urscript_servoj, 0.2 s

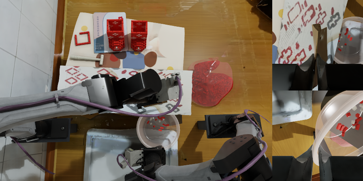R joints 113 128 82 -52 16 24, -96 -86 -29, 31 -2 -95, 95 0 31, 8. L joints -76 102 79 -24 2 6, 111 -51 150, 14 -68 -72, -99 -14 -5, 4. Camera 15 12 724, 19 0 -98, -2 -100 0
servoj([1.9650, 2.2317, 1.4236, -0.9106, 0.2825, 0.4214]) # right
rq_move(232) # right
servoj([-1.3267, 1.7753, 1.3819, -0.4164, 0.0299, 0.1094]) # left
rq_move(243) # left

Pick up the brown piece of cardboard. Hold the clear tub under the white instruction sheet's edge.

rq_move(255) # right
servoj([-1.2103, 1.6768, 1.2688, -0.3843, 0.1387, 0.0697]) # left
rq_move(255) # left
